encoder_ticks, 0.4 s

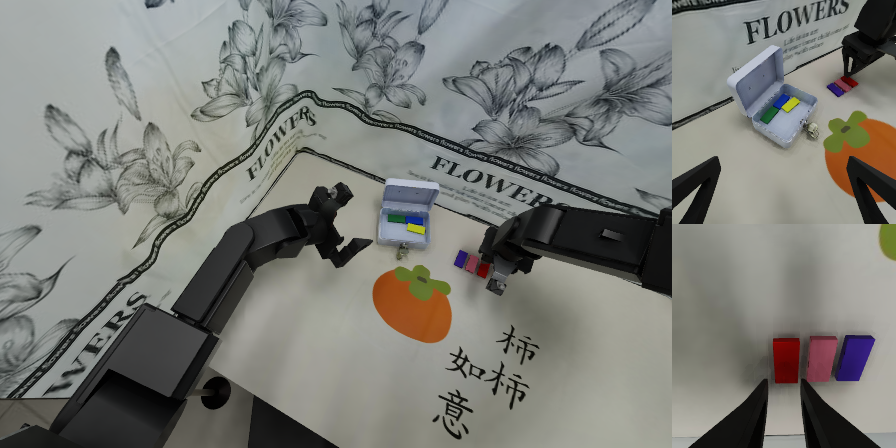R joints -44 43 91 -73 58 46 -19, 486 -338 32, 8 -4 -100, 49 87 0, 25. L joints 11 -11 -25 83 13 -40 -28, 515 -12 166, 40 -77 -50, -89 -46 -1, 99. Torso joints 0. Base. Camera 218 27 685, 49 0 -87, 0 -100 0
1543,2538,3084,1223,2710,2573,1834,25,2176,1918,1761,2992,2198,1597,1733,99,0,0,0,2048

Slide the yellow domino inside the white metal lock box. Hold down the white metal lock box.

1539,2543,3083,1210,2705,2588,1834,24,2177,1920,1760,2986,2196,1597,1746,59,0,0,0,2048
